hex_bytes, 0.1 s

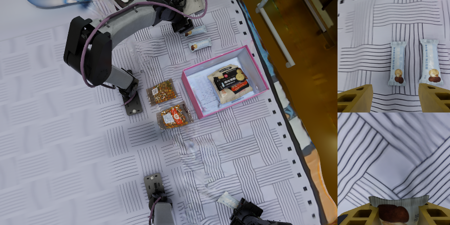R 265 742 -243, 13 99 2, -53 8 -85, 30. L 75 663 475, 55 76 34, 33 18 -93, 46. Camera 804, 0 99 16, 100 0 0

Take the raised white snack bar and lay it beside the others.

7FE801807800800800BB7800800800800800800808
